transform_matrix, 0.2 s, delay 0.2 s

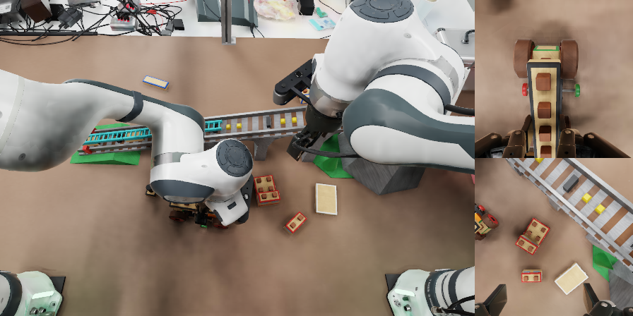R 314 -184 285, 0 1 -100, 68 -74 0, 87. L 233 77 85, 6 26 -96, -99 15 -2, 31. Camera -1 -5 847, 45 -3 -89, 0 -100 3
right matrix: 0.736 0.677 0.003 0.314 0.677 -0.736 0.006 -0.184 0.006 -0.002 -1.000 0.285; gripper: 0.087
left matrix: -0.142 -0.988 0.057 0.233 -0.954 0.152 0.257 0.077 -0.263 -0.017 -0.965 0.085; gripper: 0.031

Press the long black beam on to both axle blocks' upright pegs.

right matrix: 0.736 0.677 0.003 0.314 0.677 -0.736 0.007 -0.184 0.007 -0.003 -1.000 0.285
left matrix: -0.152 -0.987 0.052 0.233 -0.953 0.161 0.258 0.073 -0.263 -0.010 -0.965 0.067; gripper: 0.000
